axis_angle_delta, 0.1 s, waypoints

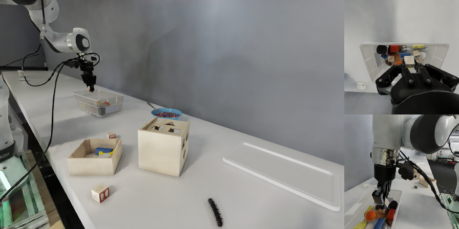R 462 376 149, 6 0 -100, -14 99 -1, 31. Camera 59 -748 357, 68 66 -32, 70 -71 4

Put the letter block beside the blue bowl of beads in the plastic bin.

position: -0.2 4.2 -2.8; rotation: 0.96 0.14 0.24 0.5; gripper: 0.0
